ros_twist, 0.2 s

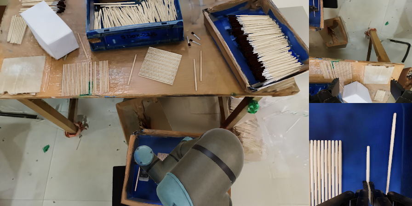R 323 56 17, 1 0 -100, 21 98 0, 5. L 375 435 676, 49 0 -87, 0 100 1, 88. Camera 181 35 1177, 38 -4 -92, -11 -99 0

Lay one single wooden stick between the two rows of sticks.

right_twist: {linear: {x: 0.001, y: 0.000, z: 0.020}, angular: {x: 0.00, y: 0.00, z: 0.00}}
right_gripper: {position: 0.000}
left_twist: {linear: {x: 0.000, y: 0.000, z: 0.000}, angular: {x: 0.00, y: 0.00, z: 0.00}}
left_gripper: {position: 0.088}
